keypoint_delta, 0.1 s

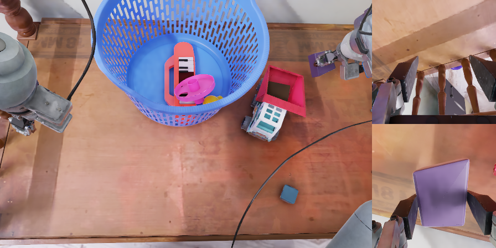R 491 747 511, 6 94 34, -95 16 -27, 56. L -307 606 241, -24 96 16, -40 6 -92, 59. Camera 865, 5 93 36, 100 -5 0

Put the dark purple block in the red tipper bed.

R486493493464504492540485533 L500500500498500496502500504
